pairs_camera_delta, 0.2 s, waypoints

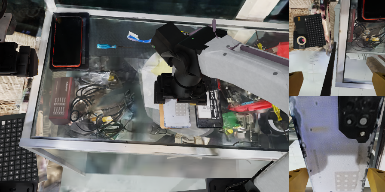R 85 11 712, -6 40 92, 100 4 4, 69. L -296 -60 596, -7 19 98, 100 0 7, 81. Camera 707, 7 -34 -94

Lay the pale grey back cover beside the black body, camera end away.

R: position x=+41 y=-10 z=-4 rotation rx=+2.6 ry=-1.2 rz=-1.3 grip=-4 | L: rotation rx=+0.0 ry=-0.1 rz=+0.0 grip=-1
